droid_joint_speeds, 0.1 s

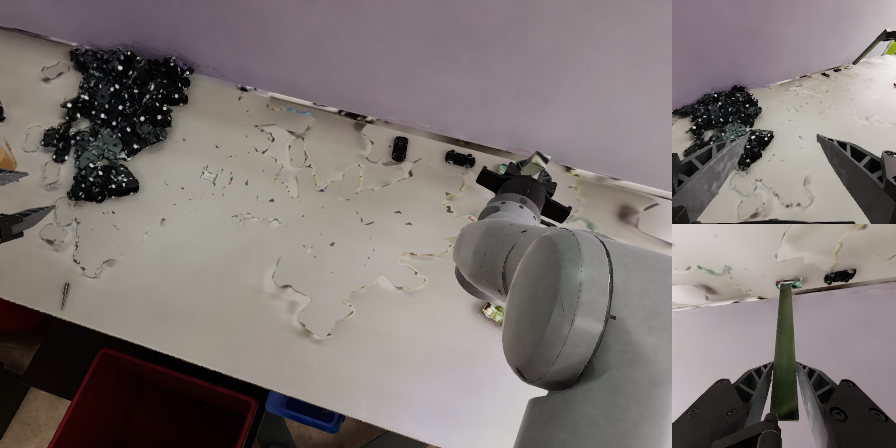R joints 19 -90 -87 -82 5 41 11, 653 -235 193, 90 -21 -38, 23 97 1, 24. L joints 152 -23 -139 -82 -54 4 -50, 360 515 197, 75 -37 -55, -45 -89 -1, 83. Camera 156 -51 848, 41 13 -90, 30 -95 0

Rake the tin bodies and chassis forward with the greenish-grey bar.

[-0.17, 0.01, -0.01, 0.31, -0.03, -0.13, -0.05, 1.00, 0.00, 0.00, 0.00, 0.00, 0.00, 0.00, 0.00, 0.00]
